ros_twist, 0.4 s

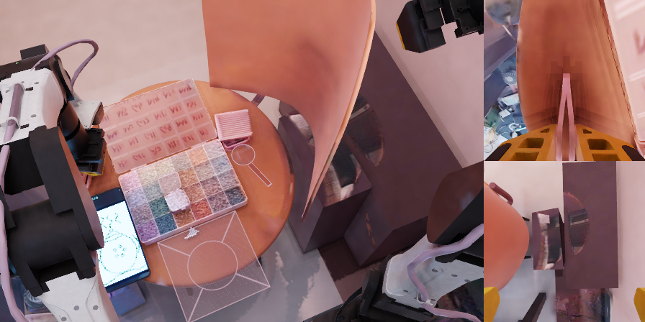R 275 -353 301, 45 1 -89, -3 -100 -3, 94. L 410 162 19, -6 1 -100, -39 -92 2, 11. Camera -24 55 785, 41 -17 -90, -39 -92 0

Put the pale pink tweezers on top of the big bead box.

right_twist: {linear: {x: 0.000, y: 0.000, z: 0.000}, angular: {x: 0.00, y: 0.00, z: 0.00}}
right_gripper: {position: 0.094}
left_twist: {linear: {x: -0.145, y: -0.084, z: 0.073}, angular: {x: -0.01, y: -0.02, z: 0.60}}
left_gripper: {position: 0.001}
